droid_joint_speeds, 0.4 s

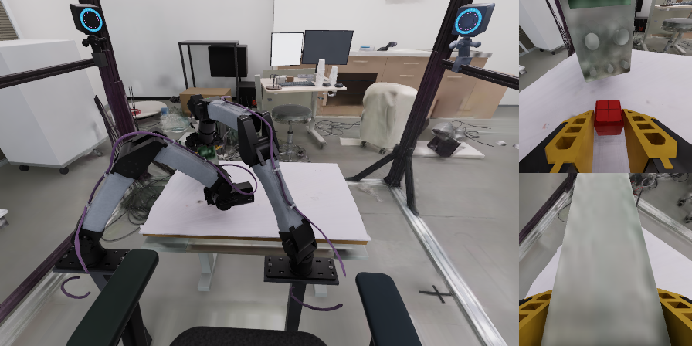R joints 43 129 128 -60 3 6, 410 55 168, 40 29 -87, 59 -81 1, 82. L joints -67 130 86 -47 -67 -90, 298 -5 53, 85 36 -39, 39 -92 -1, 32. Camera -435 -211 612, 84 4 -54, 5 -100 0

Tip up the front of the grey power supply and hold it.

[0.00, 0.01, 0.02, -0.01, 0.00, -0.01, 0.56, 0.01, 0.08, 0.13, -0.02, 0.00, 0.02, 1.00]
